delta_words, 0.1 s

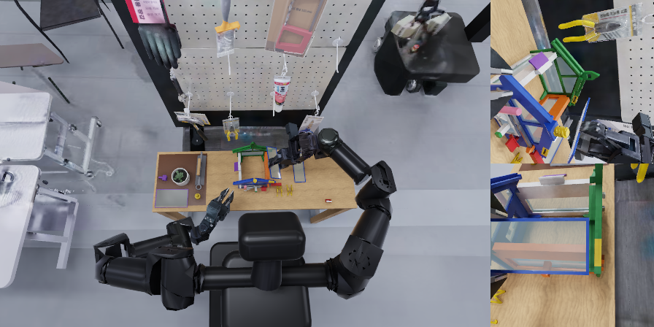R 136 1140 372, -47 88 -12, 88 48 5, 56. L -73 1150 246, 46 33 82, 87 0 -48, 17. Camera 1354, 0 95 32, 100 0 0

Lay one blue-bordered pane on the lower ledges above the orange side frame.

R left 5 down 5 tipnear 1 cw 1 tipleft 2 close 41 L right 0 tipaway 0 close 1
